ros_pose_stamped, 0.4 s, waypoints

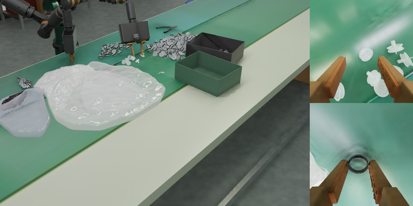R 402 -259 22, 0 -1 -100, -70 71 -1, 23. L 621 -29 37, 42 -26 -87, -53 -85 0, 37. Camera 1802 -1306 826, -55 65 -53, 77 64 0
right_pose: {position: {x: 0.4020, y: -0.2591, z: 0.0224}, orientation: {x: -0.380, y: 0.925, z: -0.003, w: 0.000}}
right_gripper: {position: 0.0233}
left_pose: {position: {x: 0.6211, y: -0.0294, z: 0.0375}, orientation: {x: 0.929, y: -0.266, z: 0.246, w: 0.068}}
left_gripper: {position: 0.0370}

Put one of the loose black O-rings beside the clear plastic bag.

right_pose: {position: {x: 0.4016, y: -0.2580, z: 0.0144}, orientation: {x: -0.383, y: 0.924, z: -0.003, w: -0.001}}
right_gripper: {position: 0.0197}
left_pose: {position: {x: 0.6291, y: -0.0417, z: 0.0173}, orientation: {x: 0.953, y: -0.161, z: 0.252, w: 0.042}}
left_gripper: {position: 0.0361}
